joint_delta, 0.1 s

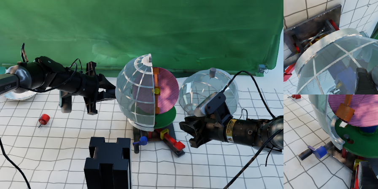R joints 5 94 -39 -72 -45 41, 360 -119 130, 56 72 -42, 79 -61 0, 17. L joints -11 105 -74 -60 37 -55, 449 95 149, 47 -61 -64, 85 12 51, 20. Camera -228 -36 718, 76 5 -64, 6 -100 0

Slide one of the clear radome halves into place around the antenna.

R500500500500500500501 L490495499523489475480
